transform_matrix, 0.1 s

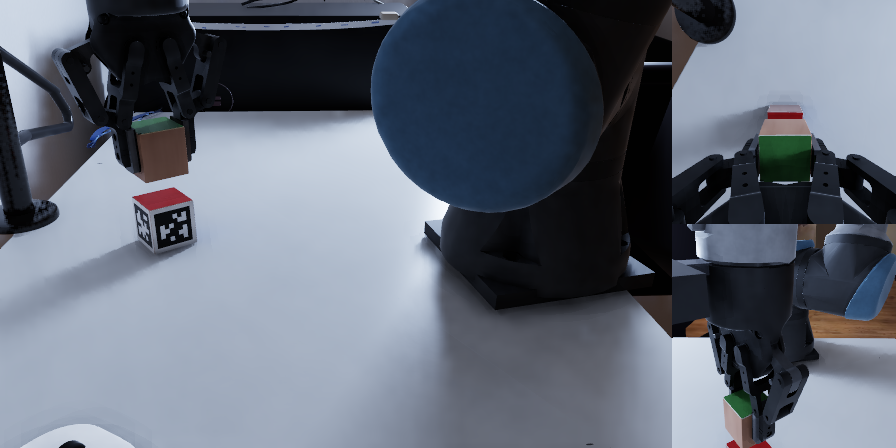R 297 -112 91, 0 -1 -100, -92 -39 0, 36. Camera 280 412 248, -23 -88 -42, -97 26 0
matrix: 0.395 -0.919 0.000 0.297 -0.919 -0.395 -0.007 -0.112 0.006 0.003 -1.000 0.091; gripper: 0.036

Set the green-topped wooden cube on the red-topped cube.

matrix: 0.395 -0.919 -0.002 0.297 -0.919 -0.395 -0.004 -0.113 0.003 0.004 -1.000 0.072; gripper: 0.000
